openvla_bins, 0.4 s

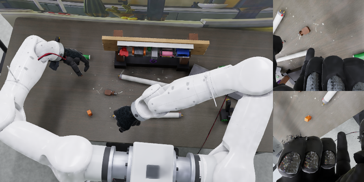R -24 133 1042, 27 40 88, 96 -17 -22, 30, tips 0 -136 203, 3 -170 195, 2 -128 109, 15 -127 98, 24 -125 89. L -262 -85 1162, 40 86 32, 22 -43 88, 49, tips -27 129 196, -17 186 192, -18 123 105, -6 123 92, 0 126 80. Camera 1253, 1 -34 -94

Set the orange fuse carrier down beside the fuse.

119 128 127 120 124 144 91 128 128 128 128 128 128 128 128 128 128 128 128 128 128 128 128 128 128 128 128 128 142 128 128 128 128 128 128 128 128 128 128 128 128 128 128 128
